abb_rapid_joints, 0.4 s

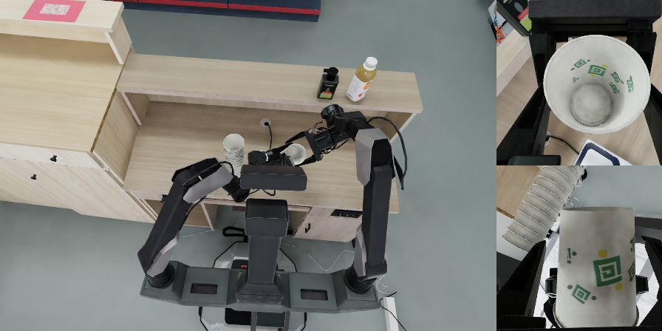R joints 15 119 -104 55 50 57, 375 -118 262, -10 80 -59, -72 -47 -51, 81. L joints -53 123 -60 -64 2 44, 353 -111 287, 61 -78 -13, -72 -48 -49, 66. Camera -142 45 1158, 46 0 -89, 2 -100 1
T_ROB_R: MoveAbsJ [14.7,118.5,-103.9,54.9,49.9,56.8], vmax, fine, tool0;
T_ROB_R: g_MoveTo 81.1;
T_ROB_L: MoveAbsJ [-53.0,123.1,-59.8,-64.3,2.4,43.6], vmax, fine, tool0;
T_ROB_L: g_MoveTo 66.5;

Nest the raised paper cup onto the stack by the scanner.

T_ROB_R: MoveAbsJ [12.9,118.6,-107.1,59.9,50.3,54.2], vmax, fine, tool0;
T_ROB_R: g_MoveTo 81.7;
T_ROB_L: g_MoveTo 57.7;
